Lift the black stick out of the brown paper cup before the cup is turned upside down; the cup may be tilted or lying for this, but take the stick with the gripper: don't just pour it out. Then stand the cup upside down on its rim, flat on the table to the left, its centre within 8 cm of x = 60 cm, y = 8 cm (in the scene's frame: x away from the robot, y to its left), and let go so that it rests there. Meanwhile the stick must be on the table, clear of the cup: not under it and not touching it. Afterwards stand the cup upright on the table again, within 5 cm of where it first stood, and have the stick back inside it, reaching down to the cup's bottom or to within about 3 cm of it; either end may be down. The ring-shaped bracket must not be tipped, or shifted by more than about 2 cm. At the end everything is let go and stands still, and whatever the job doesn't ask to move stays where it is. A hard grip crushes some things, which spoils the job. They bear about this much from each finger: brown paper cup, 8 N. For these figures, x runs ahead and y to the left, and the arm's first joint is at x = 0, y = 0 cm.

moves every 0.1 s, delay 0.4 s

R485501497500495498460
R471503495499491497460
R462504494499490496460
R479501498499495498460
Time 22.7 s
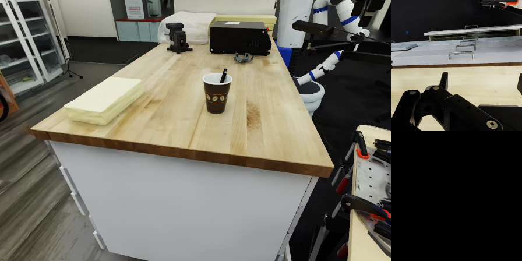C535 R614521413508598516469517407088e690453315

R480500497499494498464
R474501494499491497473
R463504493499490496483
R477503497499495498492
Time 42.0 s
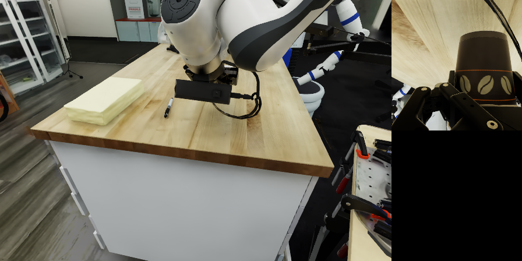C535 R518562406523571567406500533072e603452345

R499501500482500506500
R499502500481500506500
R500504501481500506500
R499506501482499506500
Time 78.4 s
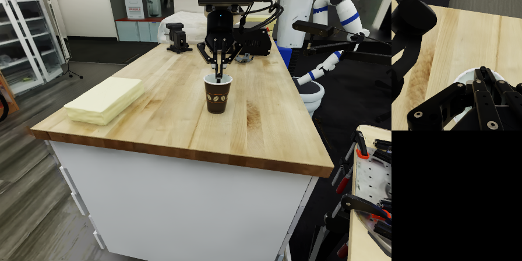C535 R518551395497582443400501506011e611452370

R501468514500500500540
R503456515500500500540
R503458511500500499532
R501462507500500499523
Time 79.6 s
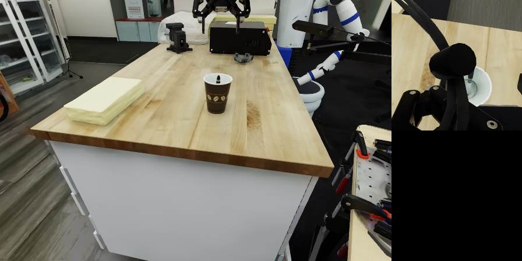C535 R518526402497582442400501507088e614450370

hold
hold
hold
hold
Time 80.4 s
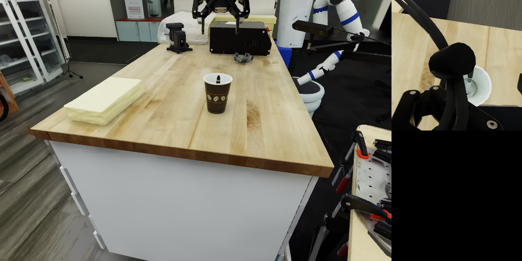C535 R518526402497582443400501506088e614451370

hold
hold
hold
hold
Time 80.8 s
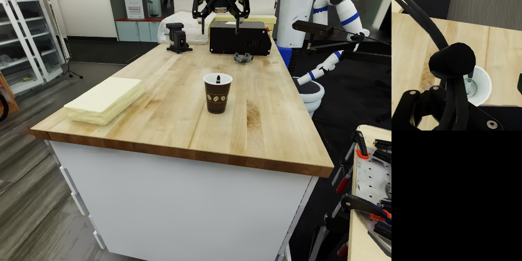C535 R518526402497582443400501506088e614451370

done
